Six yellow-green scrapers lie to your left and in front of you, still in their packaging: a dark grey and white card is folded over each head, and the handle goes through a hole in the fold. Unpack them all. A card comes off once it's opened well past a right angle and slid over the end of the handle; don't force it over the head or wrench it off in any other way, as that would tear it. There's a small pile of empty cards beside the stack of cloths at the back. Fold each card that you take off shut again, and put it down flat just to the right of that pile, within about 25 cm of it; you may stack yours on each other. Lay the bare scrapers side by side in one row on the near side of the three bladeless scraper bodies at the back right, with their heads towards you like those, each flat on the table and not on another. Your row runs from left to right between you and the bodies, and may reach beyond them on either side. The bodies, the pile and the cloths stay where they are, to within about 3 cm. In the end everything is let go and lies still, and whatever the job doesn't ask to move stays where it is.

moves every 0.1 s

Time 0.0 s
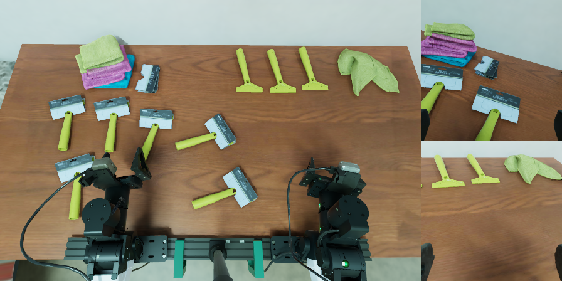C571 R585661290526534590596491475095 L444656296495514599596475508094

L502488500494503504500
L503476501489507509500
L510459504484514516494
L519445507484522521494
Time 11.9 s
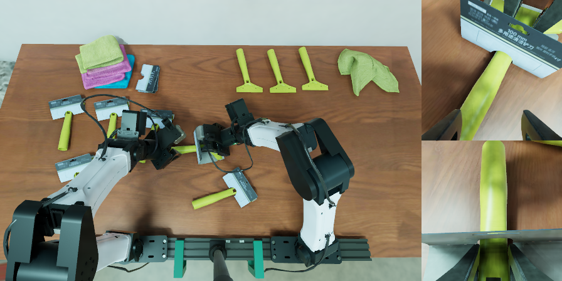C571 R493697312419558488488503599023 L476684306549582529565488425045

R505503502501501497490 L493486501493426491500
R505503502501501498490 L494482501498427487500
R505502502 L495480501502428484500
R504502501 L495479501505435483500
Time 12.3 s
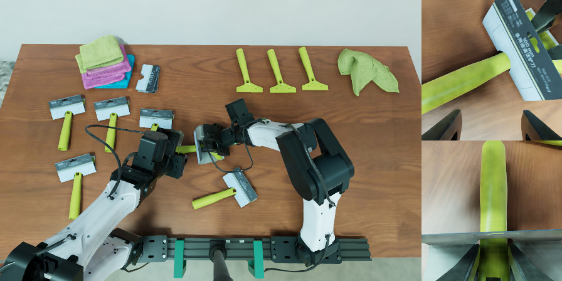C571 R493697312419558488488503599023 L480684300534581548593476473045

R503502501 L496478500508443484500
R503502501 L493479505509458489495
R503502501 L490478510510472493495
R503502501 L488478514510481496500
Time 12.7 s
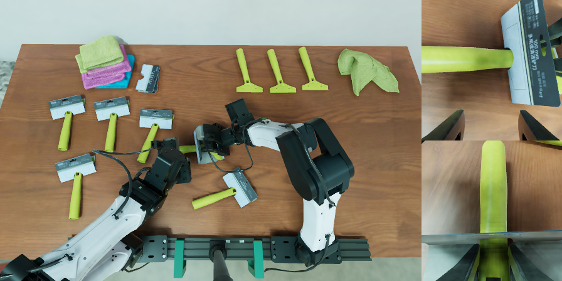C571 R493697312419558488488503599023 L481684297524579556595469504040

R503502501 L491478514510487498500
R502502501 L493479514509490499500
R502502501 L494479513509492499500
R502502500 L495479513509493499500
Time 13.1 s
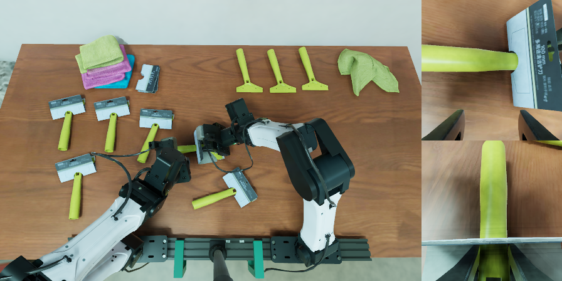C571 R493697313420558489488502599023 L481684297522578558594468508040

R502502500 L495479513509493499500
R502502500 L495482511508494500500
R502502499 L497486509506495500500
R501502499 L499490508505497500500
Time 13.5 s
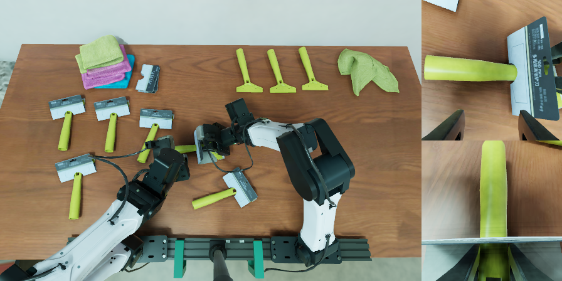C571 R494697313420559489488501599023 L479681299519575563594467511040

R501501499 L500492506503498500500
R501501499 L501494504
L502495503
L503496502
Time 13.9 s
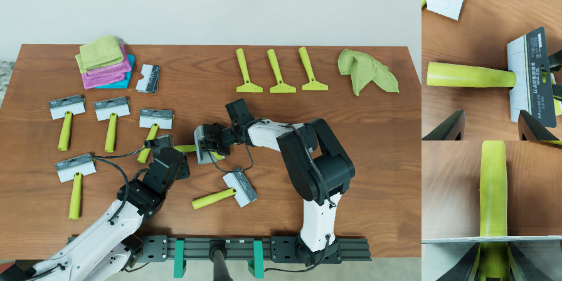C571 R494697313420559489488501599023 L479679300518574565594467511040

L502498501
hold
hold
hold
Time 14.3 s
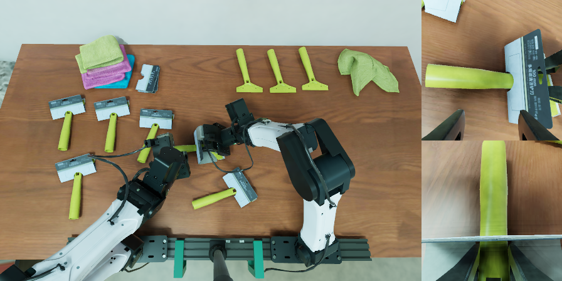C571 R494697313420559490488501599023 L479679301518573565594467511040

L515506496499500502522
L530510493499500505522
L531519497498498508537
L522523504500494510527
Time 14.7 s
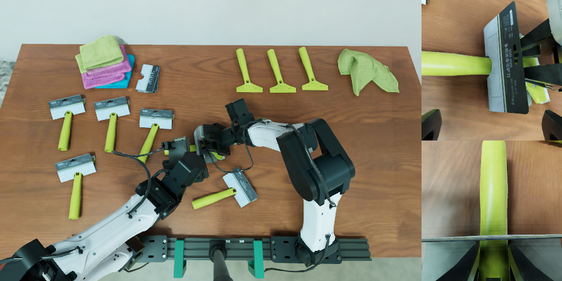C571 R494697313420559490488501599023 L490682298517576563596473507082

L506523512501493508512
L496521515501494506500
L491513511501495504500
L492507506500497503500
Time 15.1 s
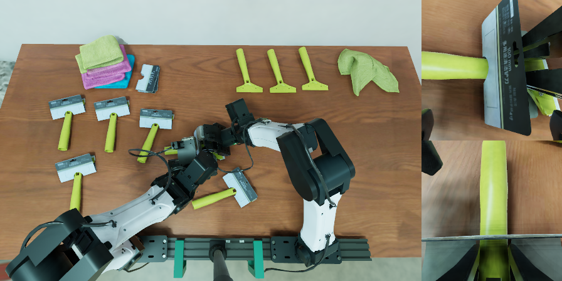C571 R494697313420559490488501599023 L492688301511576564597477510088

L492503504500497502500
L493503504500498502500
L493503504500498502472
L493504503500498502472
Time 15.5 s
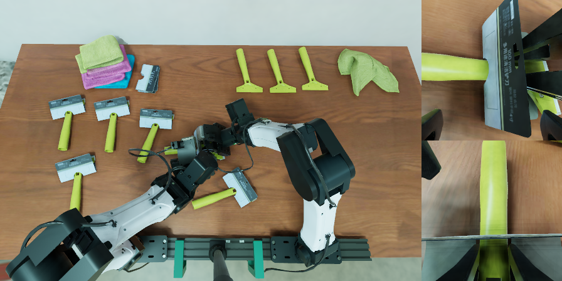C571 R494697313420559490488502599023 L492687301511576564597477511067

L493504503500498502487
L494504502
L496503501
L498502500
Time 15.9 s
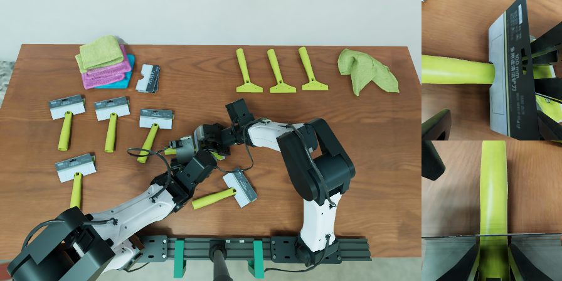C571 R494698313420559490488502599023 L490688302509576564597478512061

L498501504500500501480
L498500508500500501480
L499499508500500501480
L502498507500501500489
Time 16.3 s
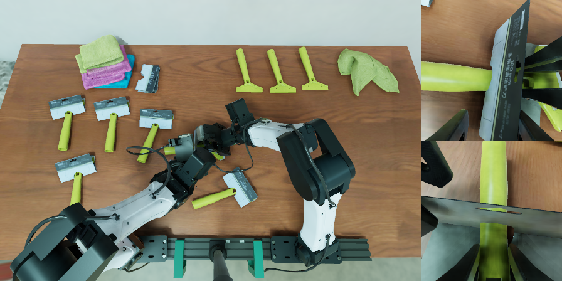C571 R494698313420559490488502599023 L489688304507576564597480514033

L503498504500502499495
L502499501
L503499500499502499470
L504500499499502499470
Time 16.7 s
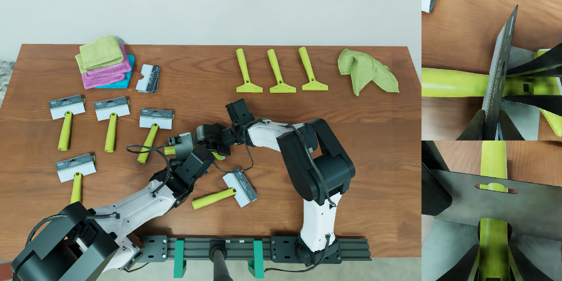C571 R494698313420559490488502599023 L489688305507576565597480513005

L504500499499501499491
L503500499
L503500499
L502500499
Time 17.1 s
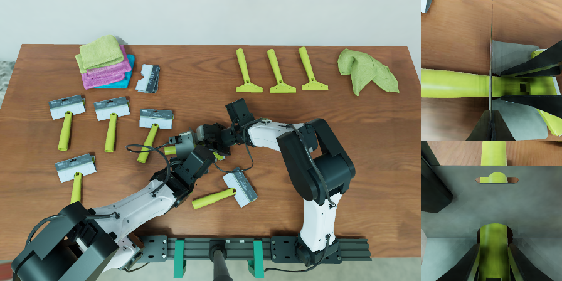C571 R494698313420559490488502599023 L490688305508576565597479513001

R498484504502500501490 L503484501501500498500
R497469508504500502490 L505467504503500497500
R502460509505500502490 L504458505504500495500
R505454513507500504490 L500454507507499495500
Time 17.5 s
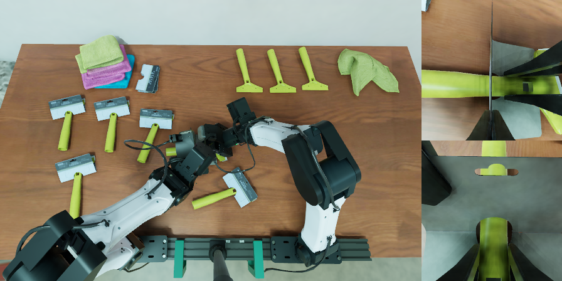C571 R496694311422561488489506599023 L490683303510579561597479511001

R513458516508499504490 L493459507507498497500
R520465515508498505490 L486467506506498499500
R526473515508498505490 L481476506505497501500
R530477514509497505490 L479479506506497501500
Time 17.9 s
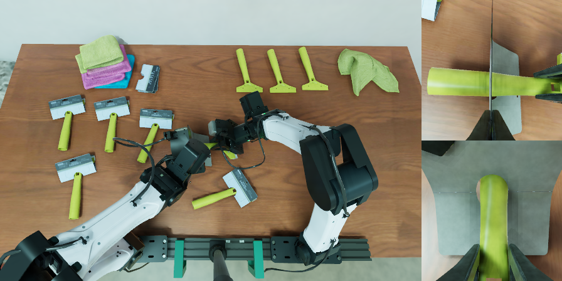C571 R505689311422562487491510599023 L488678303511579560597478511001

R532482515509497505490 L477485505506497501500
R533485515510497504490 L476489503505497502500
R530482516512498504490 L477495501504498504500
R527480516513500505490 L479500498503499505500
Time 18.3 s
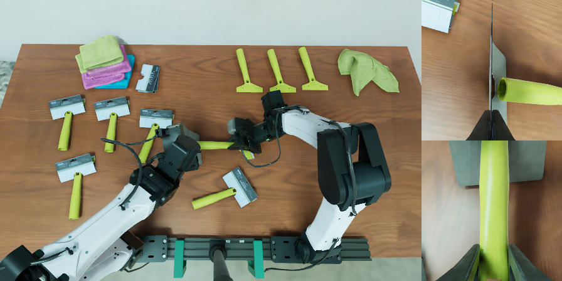C571 R520690313424564489495512599023 L483674304511577563597477512001

R532471519513514505490 L485506497502499512500
R537460517512527508490 L490513495500499518500
R548455517509533509490 L493518496498499527500
R556457517505533510490 L500516499498500531500
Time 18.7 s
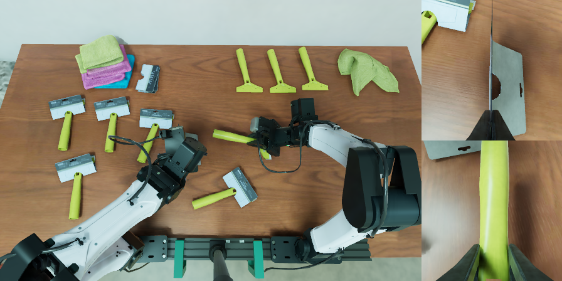C571 R538687316426565517524502597023 L481678303496580560599496512001

R564468516503530509490 L504512503499500534500
R568473515504526508490 L504509505501499536500
R571473517508523507490 L505509506502498537500
R573472518510521506490 L507509507504498537500
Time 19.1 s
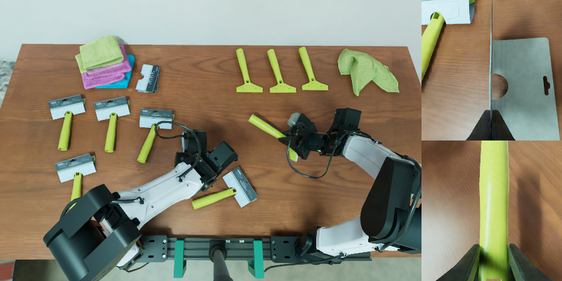C571 R565686319436565540558507582023 L484685303466578553593536506001

R573473517511518506490 L508509508505499535500
R574473519512516505490 L509509508506499533500
R576472525514515503490 L508506508507500528500
R578472528516515502490 L507506506507500523500
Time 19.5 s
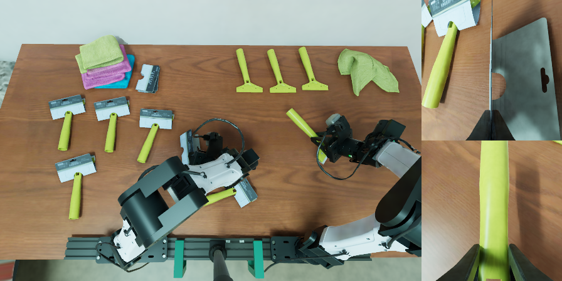C571 R593686319449566555578508562023 L486690304439561551572569504001

R579473528516516502490 L505499504507501516500
R580475527515516502490 L504494503506501511500
R580475528515518501490 L505472509508501503500
R579476528514520501490 L507454515509502496500
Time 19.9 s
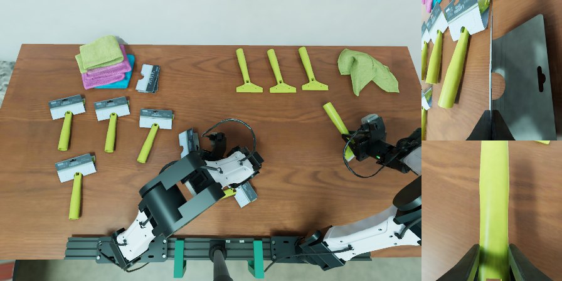C571 R620688323466564569591504542023 L487688305433553551564577505001

R574479526513524502490 L500444536509504494500
R571484524511527502490 L492435555508506494500
R559490520509530504490 L477452583505506499500
R549495518508533504490 L467473597501507506500
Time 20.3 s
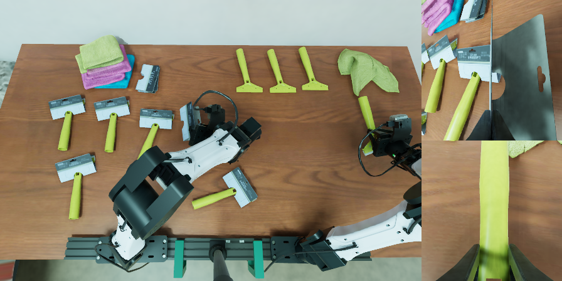C571 R644689327494559580599496511023 L486674326442557558575564513001

R527500514507530506490 L463492596496508512500
R508510508505527509490 L464503589491509515500
R497506507504517508490 L469516581489510515500
R491497512504508506490 L474521578489510511500
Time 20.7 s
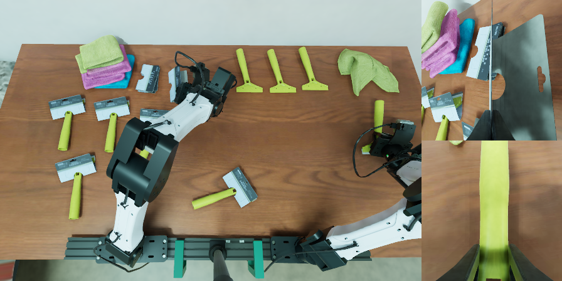C571 R650695325516560579598500481023 L474674359441554560573568511001

R493487515506501502490 L481523564490510507500
R495482517507497500490 L486525552492509504500
R494480518508495499490 L496522524494508503500
R493480519508494498490 L503519504496506502500
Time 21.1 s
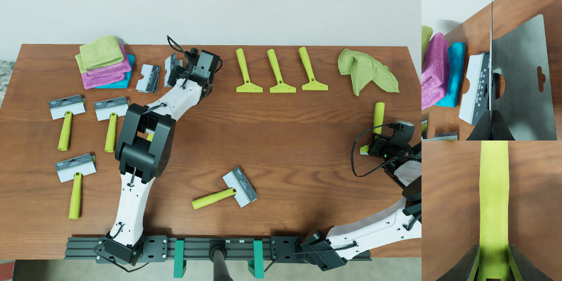C571 R650696325518561577597501476023 L469680375444555561571570503001

R493480519508494498490 L505512494497504502500
R493483516506494499490 L502512491497502502500
R495485512505495499490 L501510492497501502500
R499486509505496499490 L501508493
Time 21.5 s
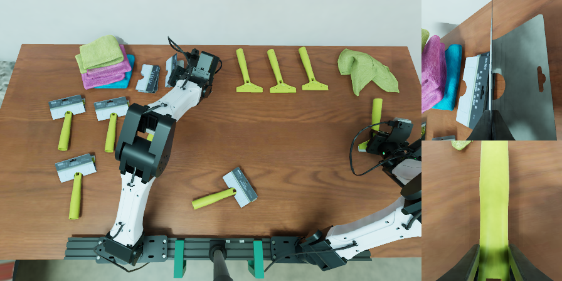C571 R648694328515558580598502480023 L469681375444556562571570501001

R502487507504498498490 L501507493
R503488506503499498490 L501507493
R504491504 L500506494
R503493503 L501503496
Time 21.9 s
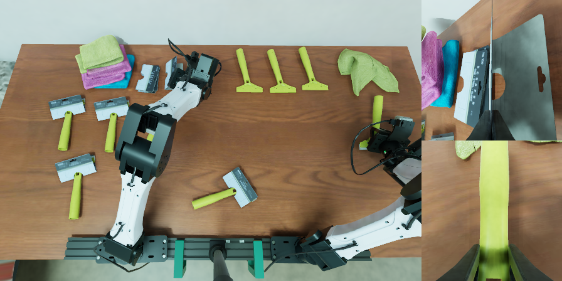C571 R648693329514556582598502482023 L469684373444556561570571499001

R502495502 L502500498
R501496501 L502498499
R501496500 L502497500
R501496500 L501497500
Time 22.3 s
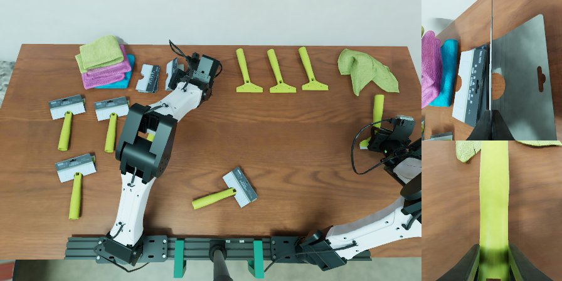C571 R648692330514556582598502482023 L469684373444556561570571499001

R501498500 L500497500
L499497500
L499497501
L499497500
L499497500
L499497501
R501512499 L499506503
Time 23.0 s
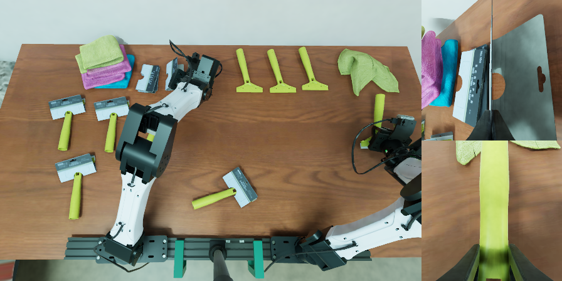C571 R648691330515555582598501482023 L469684373444556561570571499001

R501522499 L499515505
R499530498 L499520505
R496540494495500504490 L497527503
R495535493495500505490 L496528501496500502500
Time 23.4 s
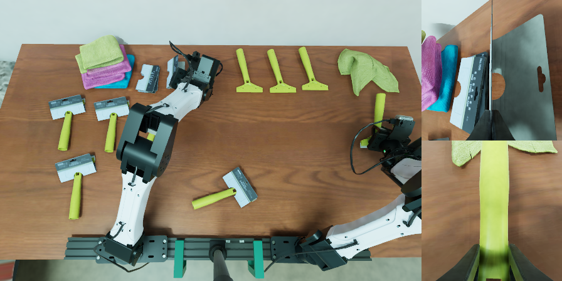C571 R649693331516553584598499482023 L470684375445555563571570501001

R496525494496500504490 L496524499496500502500
R496520495497501503490 L496518499497500501500
R496519495497500503490 L496516499497499501500
R496520494496500503490 L499518499497499498520
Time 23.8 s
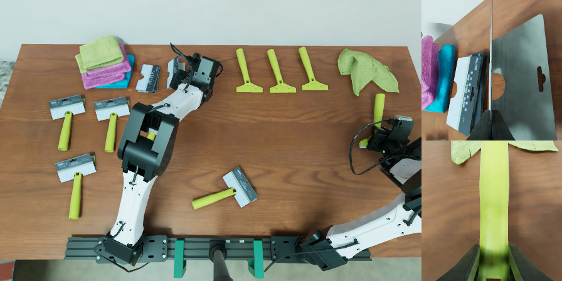C571 R649694331516552584598499482023 L470686375445555563571571501004

R495521494496500504490 L502518499497499496520
R496518494496500503540 L510514502497500481533
R497513495497501502540 L517508506499500466520
R505488504500501500534 L522498513501500448521
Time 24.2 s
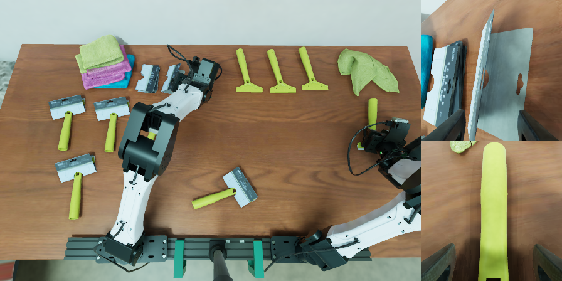C571 R649697330515555582598501482062 L473692373454566560581559497043

R512467512501500498506 L519485520503498436513
R515447515502500496500 L514475523505498434506
R516428517505500493500 L514472522505498437500
R508432509506500493500 L520490513503501453500
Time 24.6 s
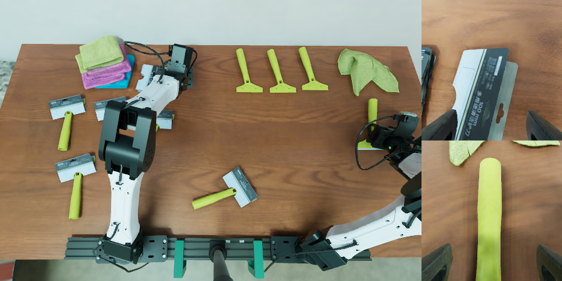C571 R651689332513557581598503481066 L473689380492577563600507504052

R501447502505500494500 L523512502500503468500
R496475497502500498500 L521527496498503482500
R494494495500500500500 L516535494497503491500
R494499495 L510535495496502495500
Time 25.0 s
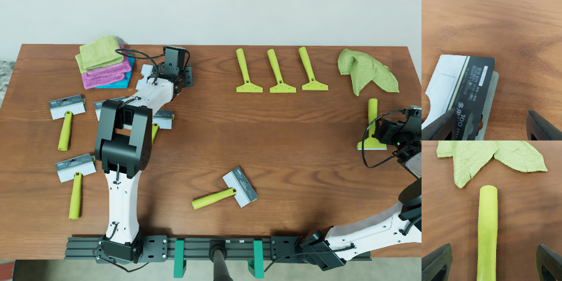C571 R651682332515555582598501482066 L476692382506575566599490503052

R494499495 L507536492494502497500
R496497496 L507528492494502497500
R496496497 L507519494496502497500
R496496497 L508515495497502496500
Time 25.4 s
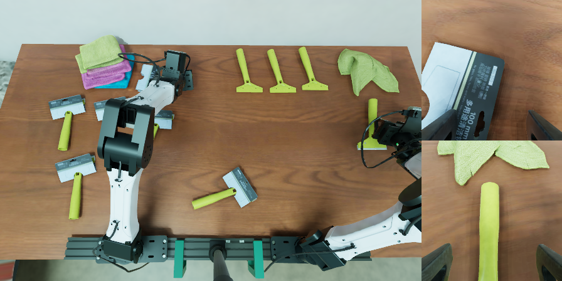C571 R650683332514556582598502481066 L476696381506576565599490503052

R496496497 L507515495497502496500
R497494498 L507515494496502497500
R499492499 L507515494496501497500
R500493500 L506514495497501497500
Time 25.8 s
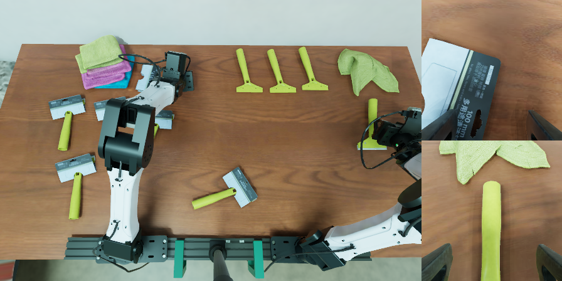C571 R650682331515555582598501481066 L477697381507576564599488503052

R500497500 L505510496497501498500
L504509496497501499500
L503509496
L503509496
L503508497
L503508497
L503508497
L503507498
L503507498
L503507498
L503507498
L502507498
L502506498
L502506498
L502507498
L502507498
L503506498
L504484505501501499500
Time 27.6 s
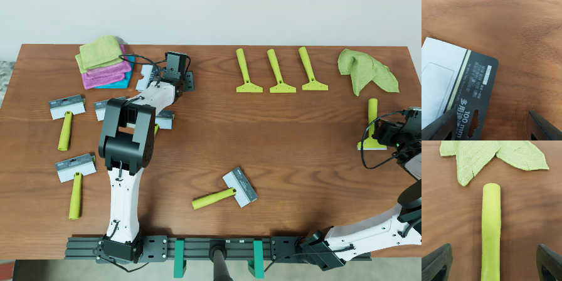C571 R650681331515555582598501481066 L477698381508577564599487503052

L506460512503501498500
L504449510504502498500
L500439510507502499500
L486432492511505502500
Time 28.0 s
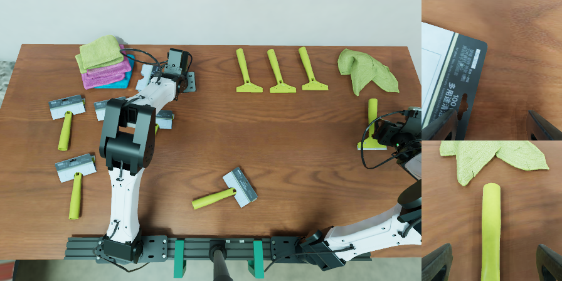C571 R650681331515555582598501481066 L479698377511582556599486501052

L476425471513508504500
L463424444514510506500
L454426433515509506500
L447437428514507506500
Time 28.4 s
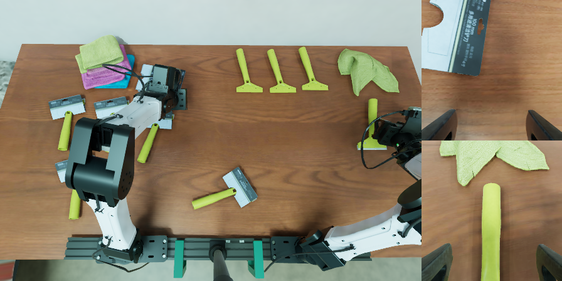C571 R650681331515555582598501481066 L472688353515582554599488491052

L448448429513506506500
L452453430513507505500
L455454432514507505500
L457457436515508506500
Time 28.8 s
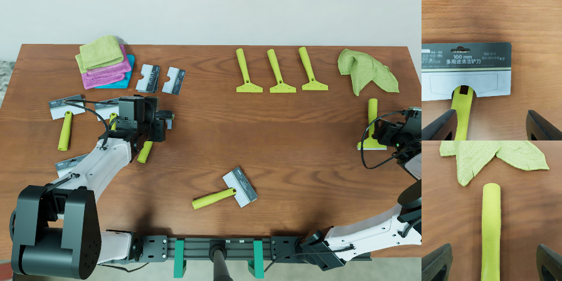C571 R650681331515555582598501481066 L459682324518582555598489485052

L460462437515510507500
L467474451515511508500
L475482465515512508500
L486488488513511508500
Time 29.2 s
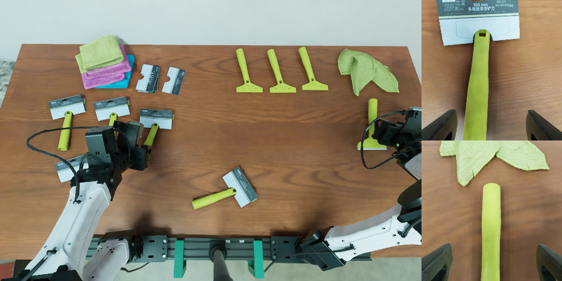C571 R650681331515555582598501481066 L450679306521579557597491477052

L493491503511508507500
L494488511511505507500
L492487509509502506500
L492486506508501506500
